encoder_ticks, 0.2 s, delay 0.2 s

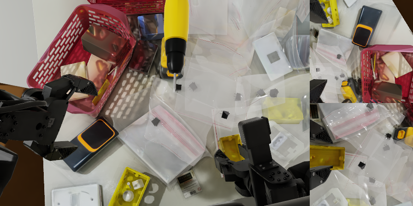R joints 13 -42 32 -144 -84 45 -77, 250 -119 72, 48 7 -88, 14 -99 0, 44. L joints -8 73 -17 -145 173 -22 71, 328 184 211, 16 -38 -91, 82 -46 33, 102. Camera 147 73 846, 30 -4 -95, -12 -99 0
2197,1575,2411,415,1089,2558,1169,44,1953,2883,1854,402,4011,1802,2856,102

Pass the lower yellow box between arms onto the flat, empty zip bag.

2212,1578,2435,463,1166,2538,1238,28,1953,2883,1854,402,4011,1802,2856,102
